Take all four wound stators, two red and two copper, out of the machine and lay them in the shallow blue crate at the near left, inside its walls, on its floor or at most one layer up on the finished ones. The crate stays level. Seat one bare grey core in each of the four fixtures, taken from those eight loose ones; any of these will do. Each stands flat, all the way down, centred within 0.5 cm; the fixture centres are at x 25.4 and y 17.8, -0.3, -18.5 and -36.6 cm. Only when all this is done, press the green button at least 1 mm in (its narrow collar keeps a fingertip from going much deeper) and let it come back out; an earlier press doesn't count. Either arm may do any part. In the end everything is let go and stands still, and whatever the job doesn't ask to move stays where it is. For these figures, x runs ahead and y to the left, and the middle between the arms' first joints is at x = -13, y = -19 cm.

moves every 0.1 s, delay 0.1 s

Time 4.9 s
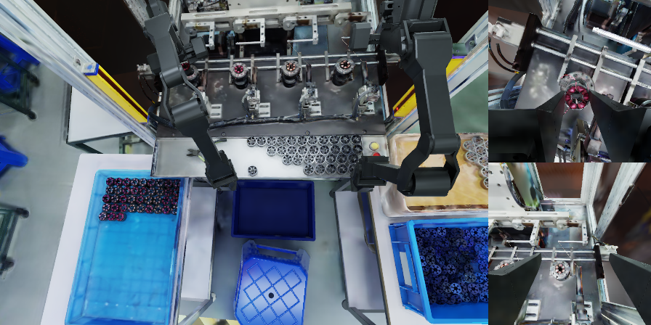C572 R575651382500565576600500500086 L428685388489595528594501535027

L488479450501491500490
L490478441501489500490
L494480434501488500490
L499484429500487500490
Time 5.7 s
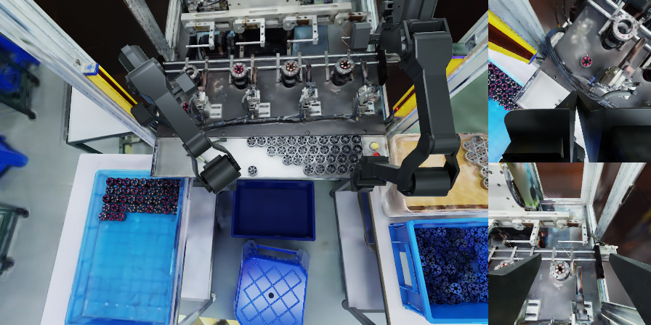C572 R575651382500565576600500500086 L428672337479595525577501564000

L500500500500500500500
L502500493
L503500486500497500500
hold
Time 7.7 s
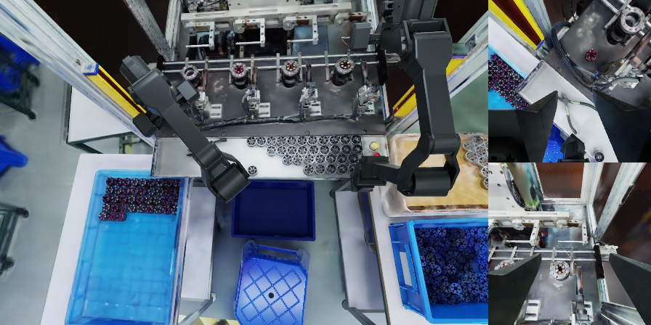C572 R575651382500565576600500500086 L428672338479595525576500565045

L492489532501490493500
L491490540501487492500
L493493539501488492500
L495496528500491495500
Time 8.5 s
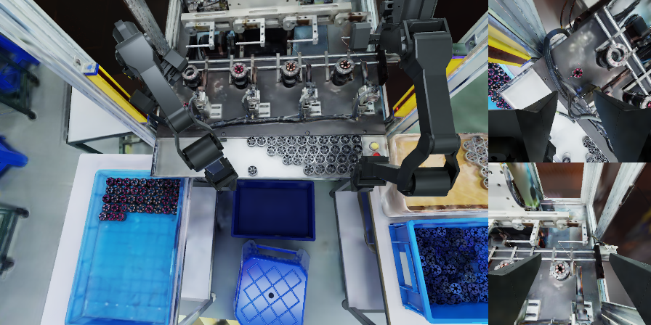C572 R575651382500565576600500500086 L424668355485597522561492579045

hold
L498509505499498498500
L495534518498491494500
L494564528495484490500
L497583529494480488500
L502580520494481489500
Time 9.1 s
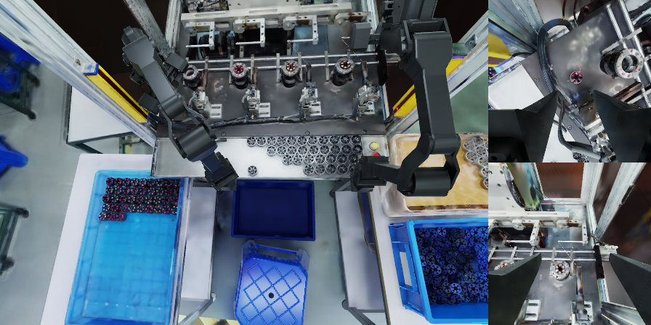C572 R575651382500565576600500500086 L422689363492599513545492589045

L504555511495487492500
L503523504498495497500
L501504501
hold
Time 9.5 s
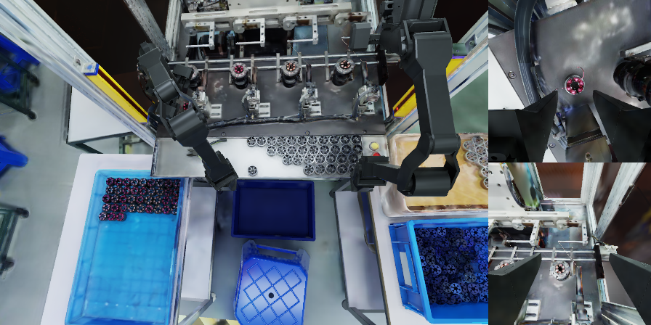C572 R575651382500565576600500500086 L423703366497600509534493594045

hold
hold
L501504501
L501508501
L501510501
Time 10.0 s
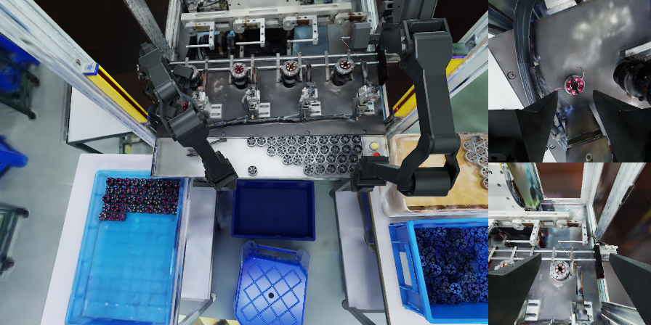C572 R575651382500565576600500500086 L424705366497600509534493594045

L501509500
L501506500
L501505501
L500506501
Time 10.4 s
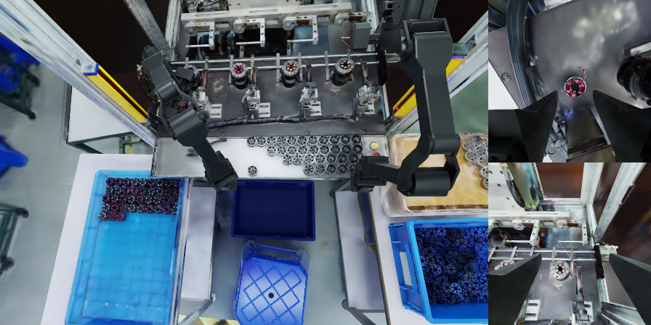C572 R575651382500565576600500500086 L424707366497600509534493594045

L500507500
L500505500
L500504501
L500504501
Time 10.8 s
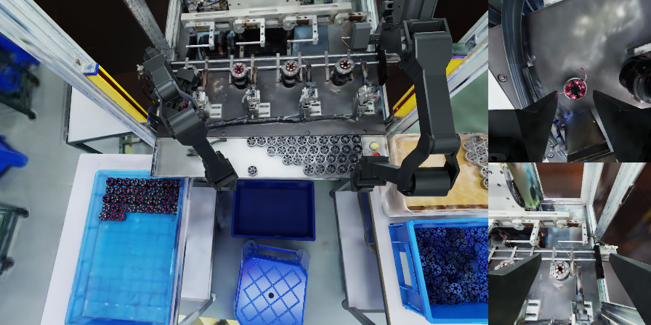C572 R575651382500565576600500500086 L424709366497600509534493594045

L501505501
L501504500
L501504500
L501505500
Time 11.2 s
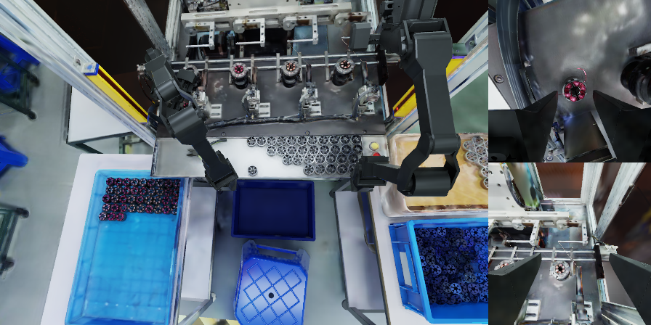C572 R575651382500565576600500500086 L424711366497600509534493594045

L500505500
L500505500
L500505501
L500503500
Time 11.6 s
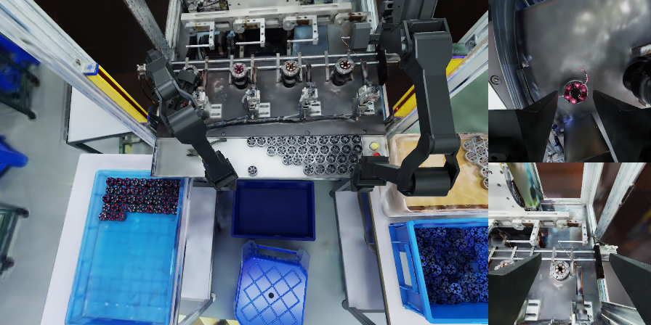C572 R575651382500565576600500500086 L424712366497600509534493594045

L500503500
L500504500
L500503501
L500503501
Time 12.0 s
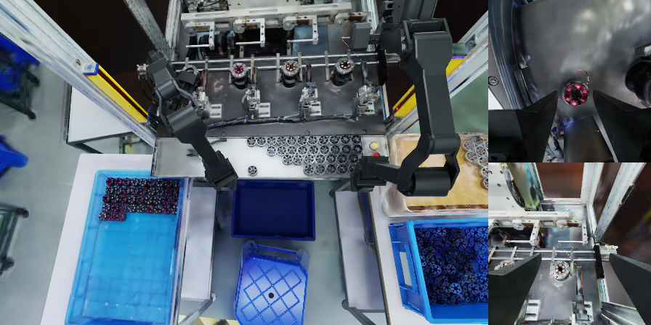C572 R575651382500565576600500500086 L424714366497600509534493594045

L500502500
hold
hold
hold
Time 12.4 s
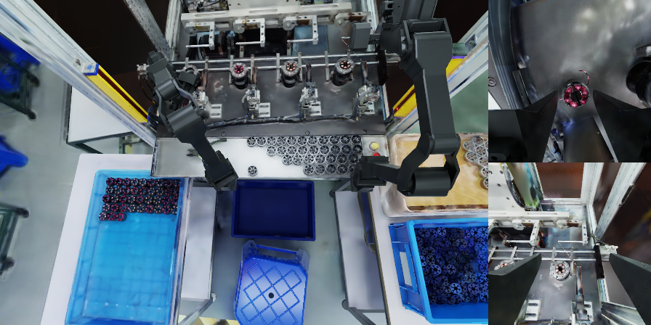C572 R575651382500565576600500500086 L424714367497600509534493594045

L501500500500499500460
L500500501500499500460
L500501500500500500469
L500500500500500500470
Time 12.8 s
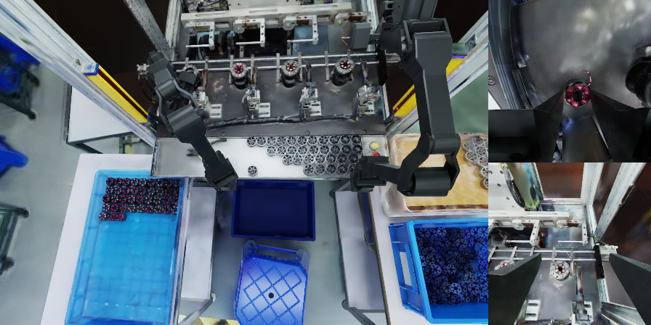C572 R575651382500565576600500500086 L424714367497600509534493594030

L500501499500500500470
L500501500500500500470
L500496499
L500491499
L500486499
L499484500
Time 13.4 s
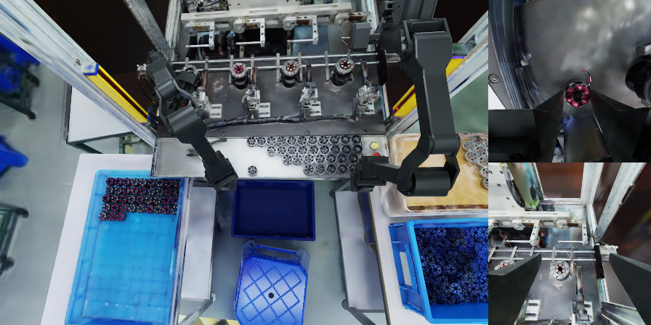C572 R575651382500565576600500500086 L424711366497600509534493594030

L499490500
L499489500
L500486499
L499483499
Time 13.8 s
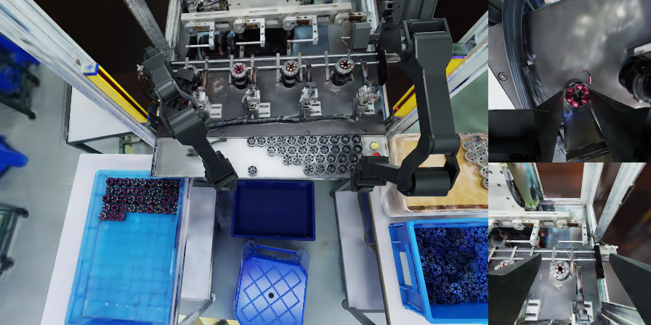C572 R575651382500565576600500500086 L424707366497600508533493594030

L499489500
L499496500
hold
hold
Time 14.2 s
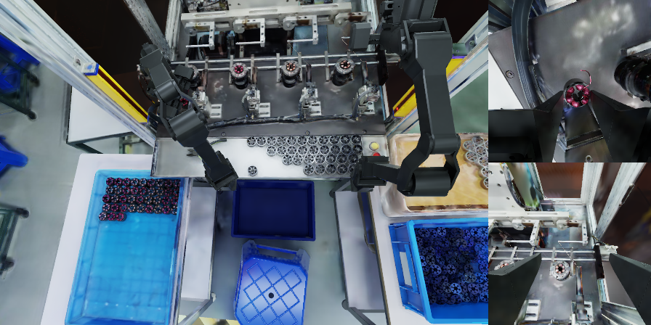C572 R575651382500565576600500500086 L424704366497600509533493594030

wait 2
L500495500500502500490
L500486501501506502490
L500473502503512504490
L500462500504517506490
L501453498504521507490
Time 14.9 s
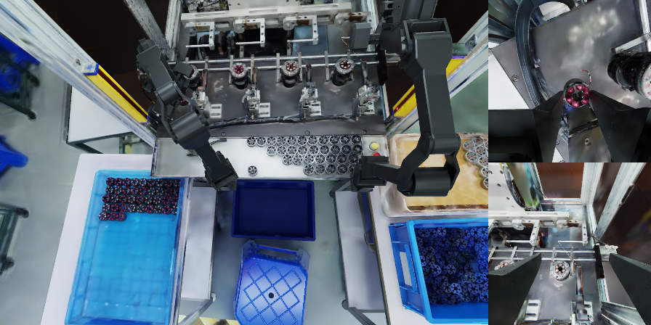C572 R575651382500565576600500500086 L424695366495599512547492588030

L503449495504524508490
L505447491503524510490
L506448487503524510490
L508453485503522510490
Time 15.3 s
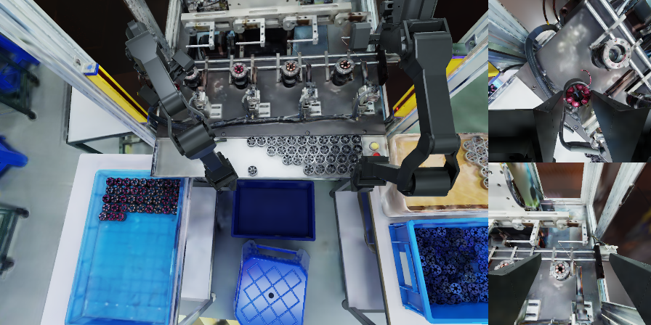C572 R575651382500565576600500500086 L425675363488597520574495567030

L508460485502519509490
L507470487502514507490
L504482492501509504490
L501493497500504501490
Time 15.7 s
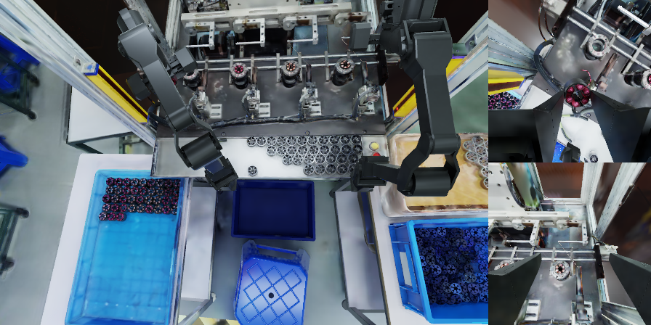C572 R575651382500565576600500500086 L428662358485595526587501549030

hold
hold
hold
hold
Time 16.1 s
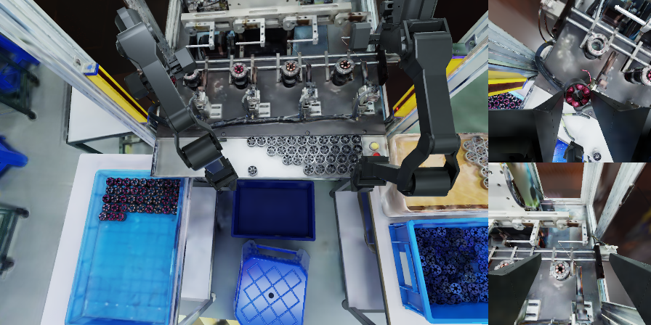C572 R575651382500565576600500500086 L428662358485595526587501549030

hold
L497502495500498500490
L489507481500492501490
L480514462500485500490
L477521447500479500490
L480526439500477500490
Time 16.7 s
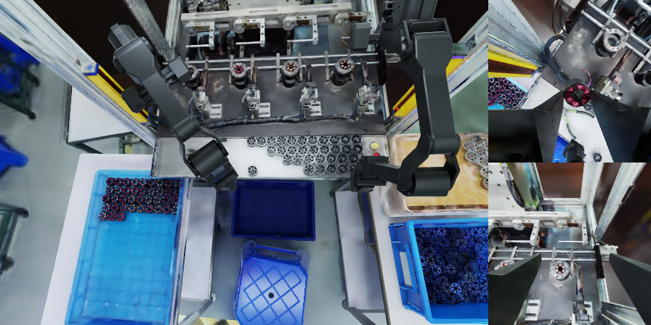C572 R575651382500565576600500500086 L421667345480595522577501564030

L487529438500476500490
L494530444499478500490
L499526457499482500490
L500517473500488500490
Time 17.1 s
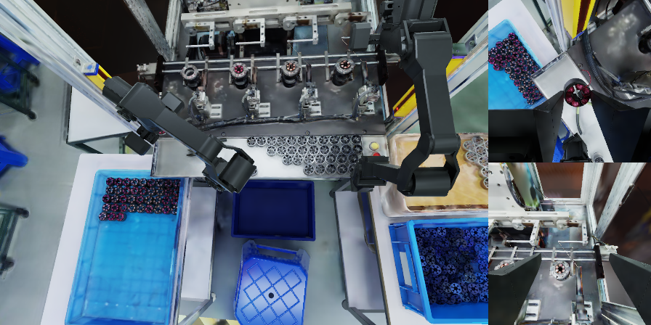C572 R575651382500565576600500500086 L419678323475596515554502584030

L500507489500495500490
L500501498
hold
hold
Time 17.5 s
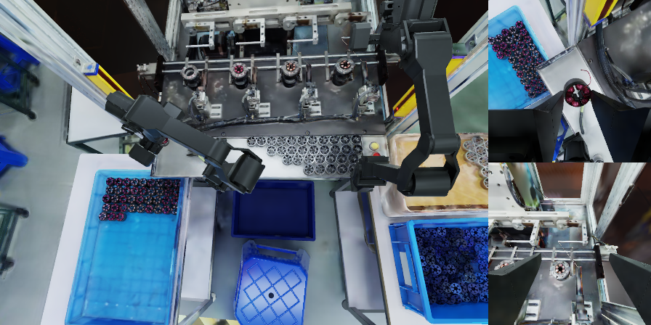C572 R575651382500565576600500500086 L419679320474596514551502586030

hold
L497501499
L489504498500496499490
L476507494500491498490
L464512488500487497490
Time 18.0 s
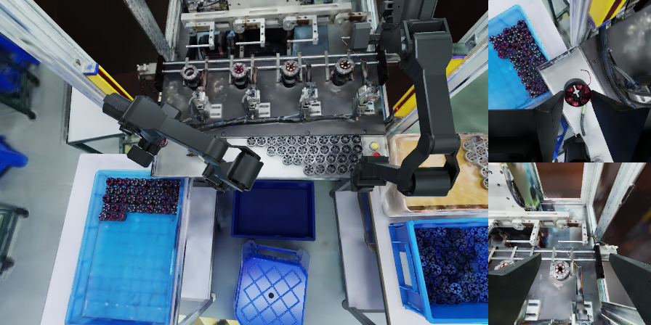C572 R575651382500565576600500500086 L415681319475596512546501589030

L455518481500483496490
L448525471500480495490
L445532460501478494490
L446539447501476494490
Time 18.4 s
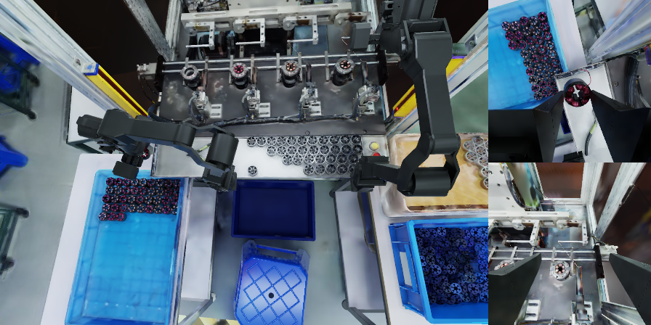C572 R575651382500565576600500500086 L395691308479598506520498598030

L452546436502475494490
L460551427503474494490
L471555420503474495490
L484558419503475495490
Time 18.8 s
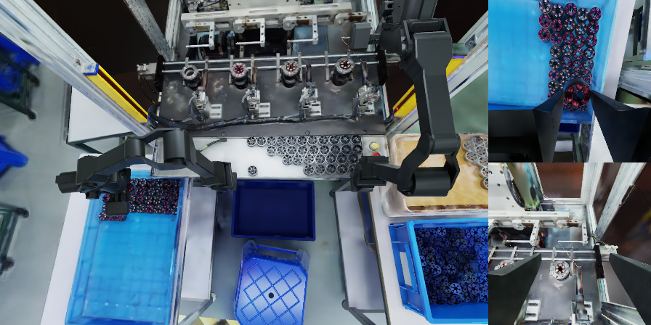C572 R575651382500565576600500500086 L379711280486599503484495599030

L497559422504476496490
L506556428504478496490
L513550438503481497490
L515542450503485498490
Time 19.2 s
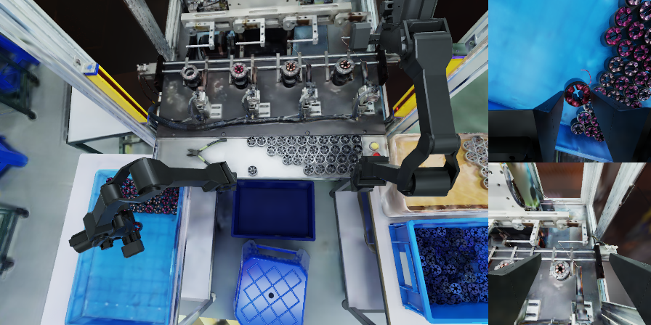C572 R575651382500565576600500500086 L382734251490599504454492588030

L515532465503489499490
L509519480501494499490
L504508493
L500501499
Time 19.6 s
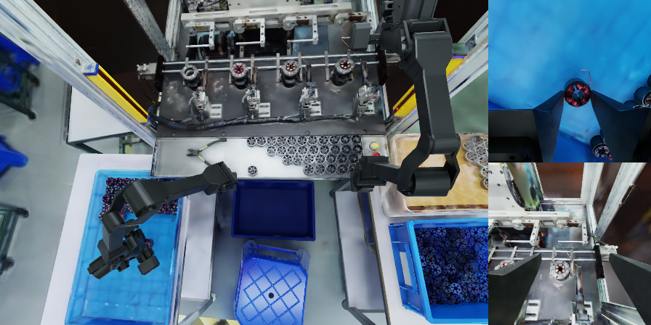C572 R575651382500565576600500500086 L386743242491599505445491583030

hold
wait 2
L500505499
L500509499
L500507500
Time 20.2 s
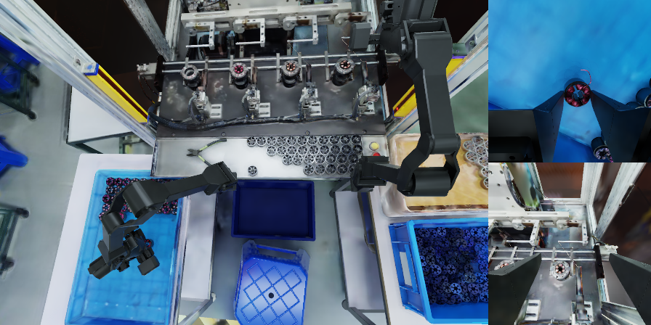C572 R575651382500565576600500500086 L386744242491599505445491583030

L501505501
L500506500
L500507501
L500505500
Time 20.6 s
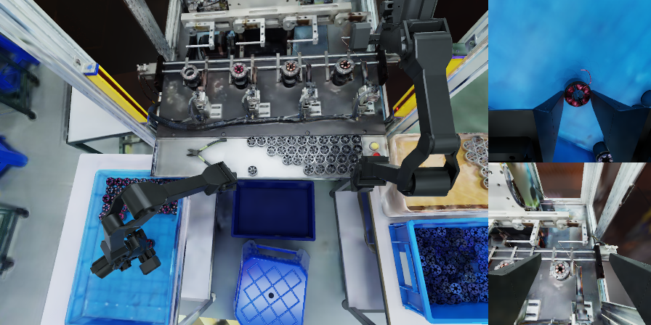C572 R575651382500565576600500500086 L386746242491599505445491583030

L501502500500500500515
L501501500501500500515
L500501500501500500514
hold
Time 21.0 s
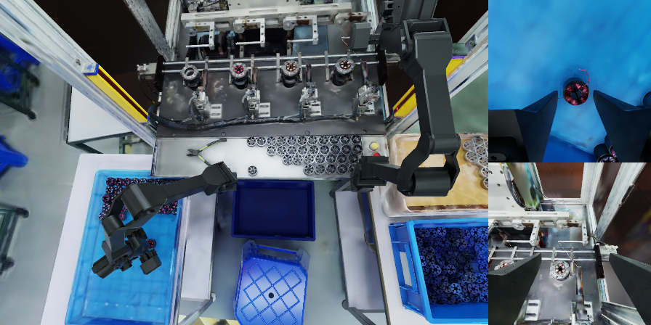C572 R575651382500565576600500500086 L386747242491599506445490583045

hold
hold
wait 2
L500494501
L500488501
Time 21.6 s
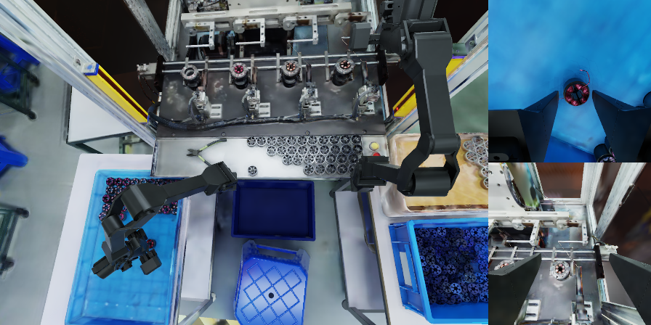C572 R575651382500565576600500500086 L386747242491599506445490583043

L500485500
L499484499
L500486499
L500492499
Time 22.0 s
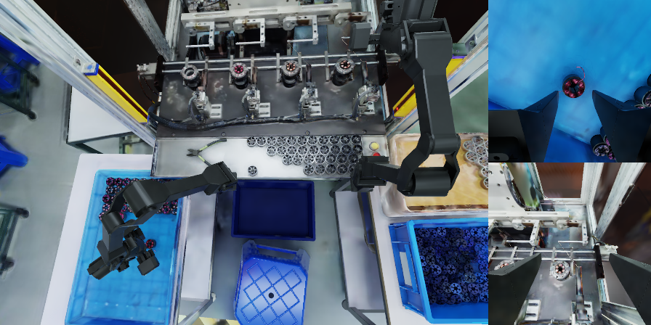C572 R575651382500565576600500500086 L386741242491599506445490583043

hold
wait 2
L498498502
L495492510499502501500
L490482521498506501500
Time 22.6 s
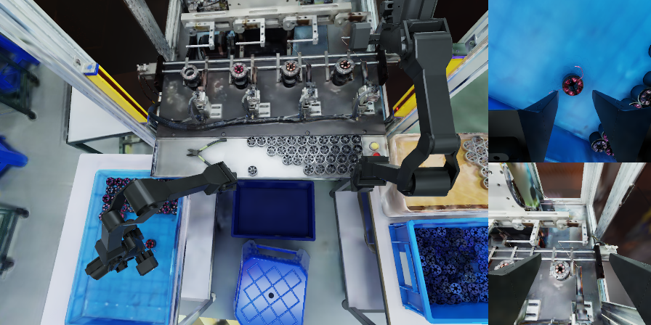C572 R575651382500565576600500500086 L385739243491599506446490584043

L488474533498510501500
L487466544498512502500
L489460554498514503500
L493455563498517503500
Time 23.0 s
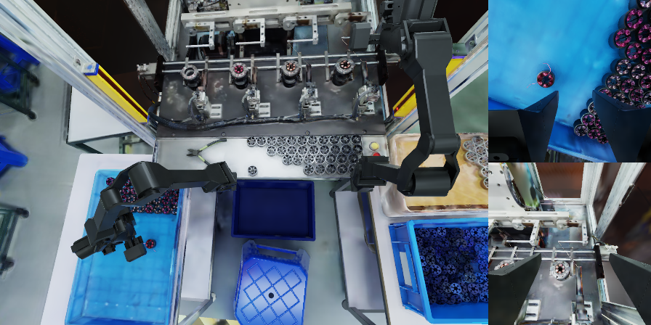C572 R575651382500565576600500500086 L380726260489599504461491592043

L501453570498519503500
L510451575498521504500
L521451577498522505500
L532453574498523505500
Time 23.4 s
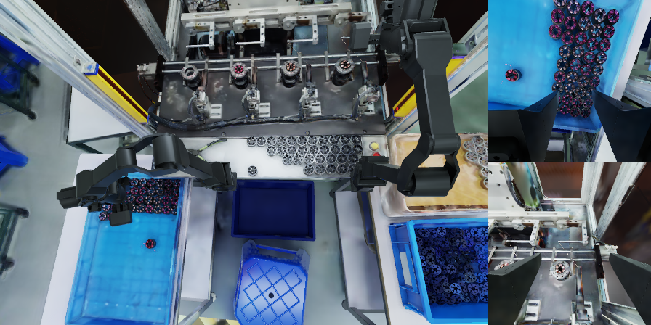C572 R575651382500565576600500500086 L382706289484599505489493599043

L543456570499523505500
L553460563500524505500
L560465553500524506500
L564471541500524506500
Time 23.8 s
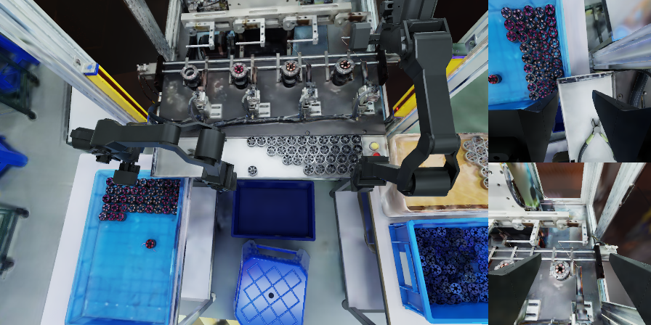C572 R575651382500565576600500500086 L402689314479597511524494597043

L565476530501523505500
L564482519502522504500
L561487510502521504500
L555492502502520504500
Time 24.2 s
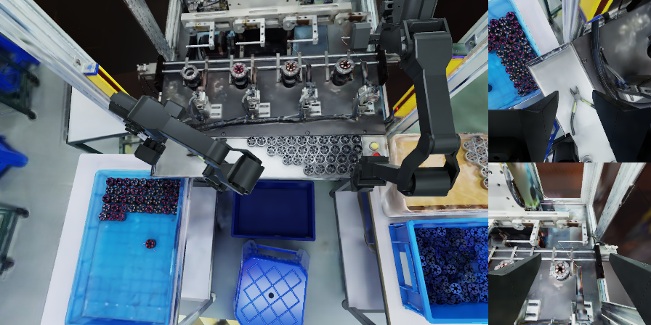C572 R575651382500565576600500500086 L427681323477595519553495585043

L547495496503518504500
L540498492503515503500
L532500490502513502500
L524501490501511502500
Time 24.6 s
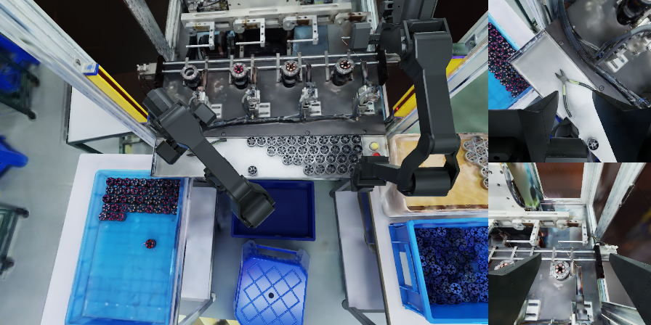C572 R575651382500565576600500500086 L443679321478594528570495571043

L517501492501508501500
L510501496501505501500
L504501498
hold
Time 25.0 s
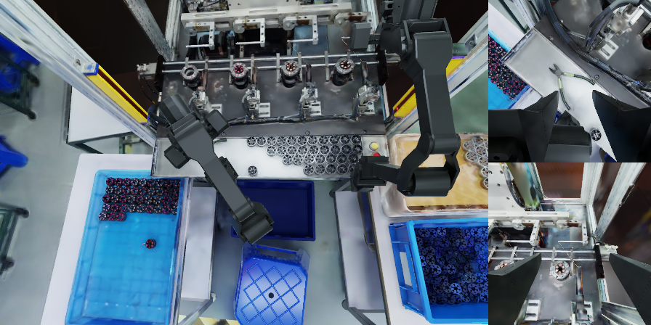C572 R575651382500565576600500500086 L448679319478592532576495565043

hold
hold
hold
L500500501
L501501504500503500500
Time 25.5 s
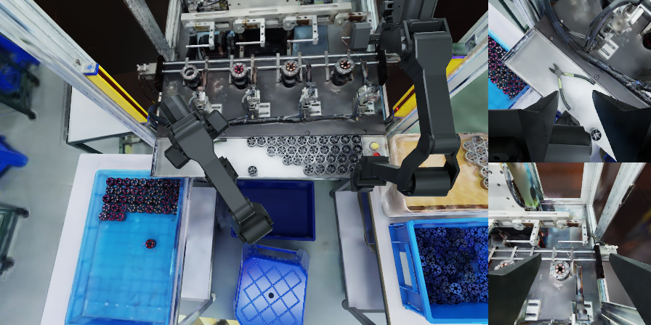C572 R575651382500565576600500500086 L448679319478592532576496564043

L503504507500507500500
L506506512499510500500
L509507515499513500500
L512509518499516500500
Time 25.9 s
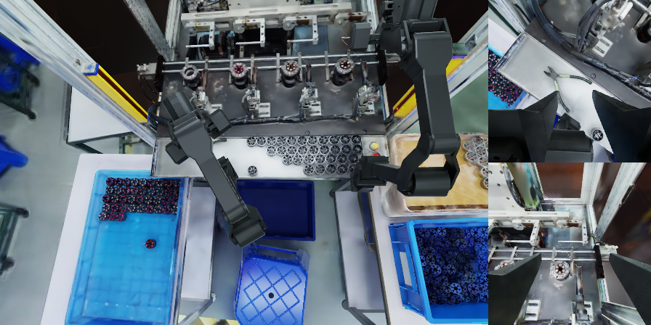C572 R575651382500565576600500500086 L450681323482592534584496555043

L515511519499519500500
L520512520499521500500
L524513520499522500500
L529515518499524500500
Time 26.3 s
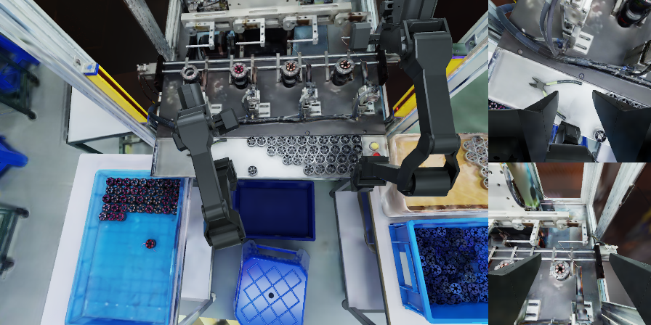C572 R575651382500565576600500500086 L457686330492593536596497528043

L533517515499525500500
L536517512499526501500
L539518508499526501500
L541518503499526501500
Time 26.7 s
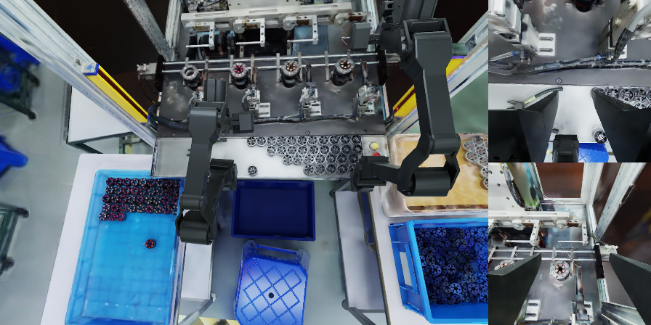C572 R575651382500565576600500500086 L471693336504594534600498492043

L541519498499526501500
L540518494499525501500
L539518489499524502500
L536517486500523502500
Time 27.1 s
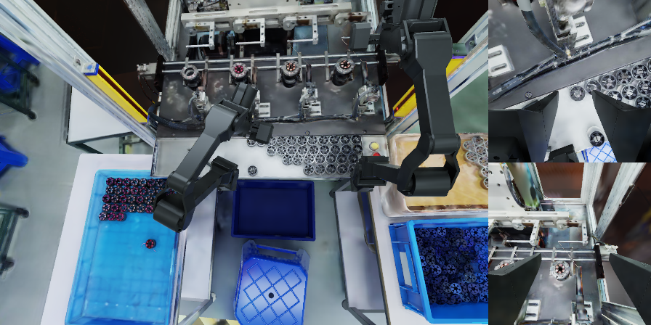C572 R575651382500565576600500500086 L486701334514595529591500458043

L532517483500522501500
L528515482500520501500
L524513482500518501500
L519511483499515501500
